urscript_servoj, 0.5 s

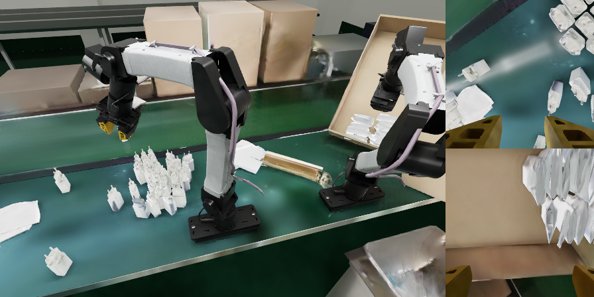R joints -36 46 58 -56 11 100, 174 -372 267, 47 -56 -68, -44 52 -73, 74. L joints 45 86 83 -65 -7 75, 225 467 223, 18 36 -92, -43 -81 -40, 30. Camera -361 305 613, 74 -19 -65, -24 -97 0
servoj([-0.6274, 0.8022, 1.0072, -0.9778, 0.1891, 1.7393]) # right
rq_move(55) # right
servoj([0.7909, 1.4997, 1.4492, -1.1309, -0.1136, 1.3012]) # left
rq_move(174) # left

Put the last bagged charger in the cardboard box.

halt
